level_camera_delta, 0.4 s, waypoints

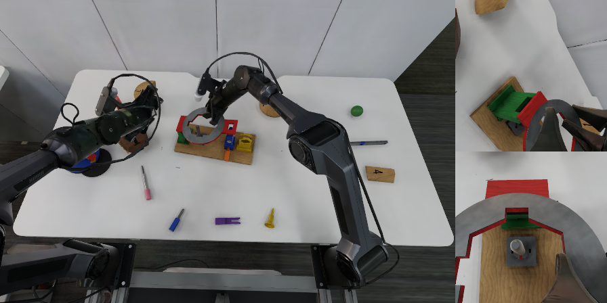R -56 642 471, -54 83 12, 20 -1 98, 33. L -200 536 396, 21 65 73, 51 -71 48, 56. Camera 765, 2 90 44, 100 -2 0

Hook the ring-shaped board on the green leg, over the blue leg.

R497501499499500500467 L500500500500500500499
